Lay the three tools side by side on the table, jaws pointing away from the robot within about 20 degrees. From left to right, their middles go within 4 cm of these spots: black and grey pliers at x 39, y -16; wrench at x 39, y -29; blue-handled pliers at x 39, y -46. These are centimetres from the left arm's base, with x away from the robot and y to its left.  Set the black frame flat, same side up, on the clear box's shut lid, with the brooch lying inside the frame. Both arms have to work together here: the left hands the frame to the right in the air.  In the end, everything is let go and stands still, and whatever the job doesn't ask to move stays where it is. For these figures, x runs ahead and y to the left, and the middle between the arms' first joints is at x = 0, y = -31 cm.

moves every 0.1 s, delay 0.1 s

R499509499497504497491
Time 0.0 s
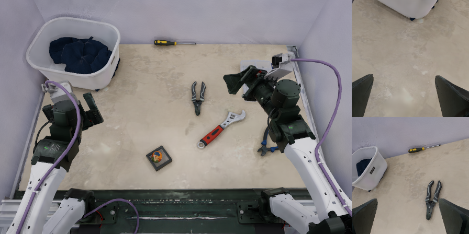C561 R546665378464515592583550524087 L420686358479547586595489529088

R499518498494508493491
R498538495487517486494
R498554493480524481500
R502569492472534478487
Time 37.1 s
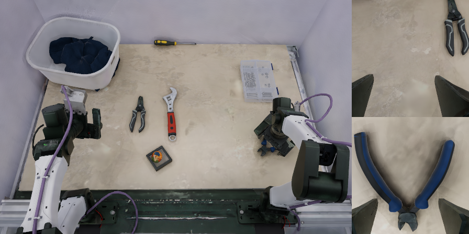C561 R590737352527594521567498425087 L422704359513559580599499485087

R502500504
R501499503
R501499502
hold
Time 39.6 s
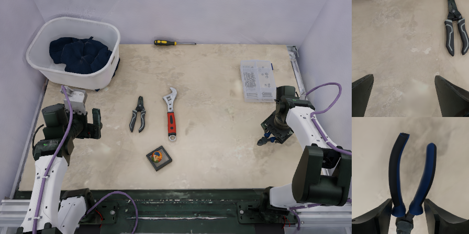C561 R586720360528593523558503419046 L422704359513559580599499485087

R458517536496551499490
R478530522498542496490
R493534513502530495490
R503528506504518494490
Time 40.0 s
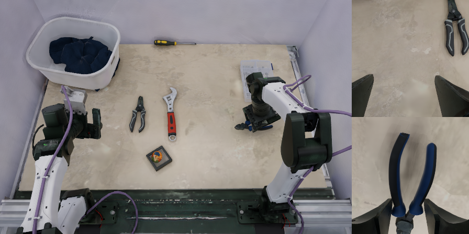C561 R573731368531595505523497403046 L422704359513559580599499485087

R507523504504510494490
R506514506503505495490
R505506507503502495490
R505500506503501495490
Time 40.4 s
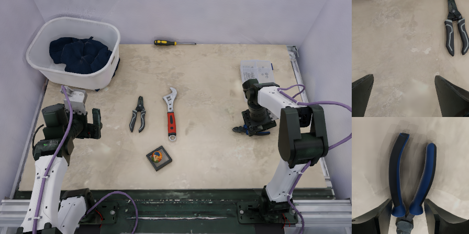C561 R574736368532595504518498402046 L422704359513559580599499485087

R505500504501501495490
R505500502501501495490
R505499501500501496490
R504499501500501496490
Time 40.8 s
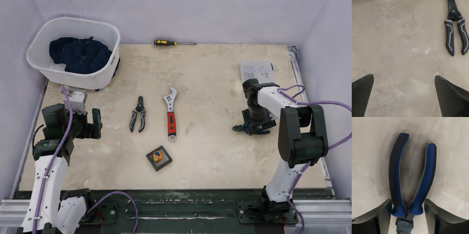C561 R574736369534594505517500401046 L422704359513559580599499485087

R502499501
hold
hold
hold
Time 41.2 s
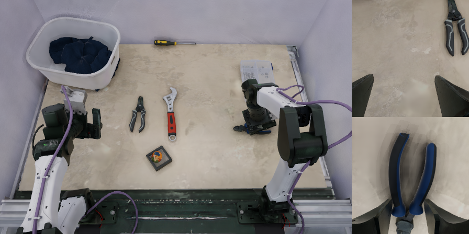C561 R575736369536593505516499401046 L422704359513559580599499485087

hold
hold
hold
hold
